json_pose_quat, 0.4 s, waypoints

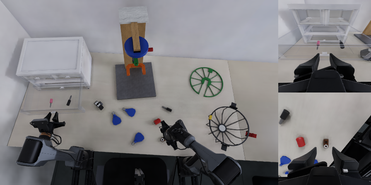R 139 -172 75, 2 2 -100, -89 -46 -3, 48. L 220 487 110, 91 11 -40, 12 -99 0, 30. Camera -6 -3 1088, 37 0 -93, 6 -100 2
{"right": {"position": [0.139, -0.172, 0.075], "rotation": [0.015, -0.853, 0.521, -0.004], "gripper": 0.048}, "left": {"position": [0.220, 0.487, 0.110], "rotation": [0.032, -0.834, -0.050, -0.549], "gripper": 0.030}}

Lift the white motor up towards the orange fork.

{"right": {"position": [0.135, -0.176, 0.073], "rotation": [-0.001, -0.855, 0.518, -0.002]}, "left": {"position": [0.219, 0.487, 0.110], "rotation": [0.033, -0.836, -0.049, -0.546], "gripper": 0.044}}
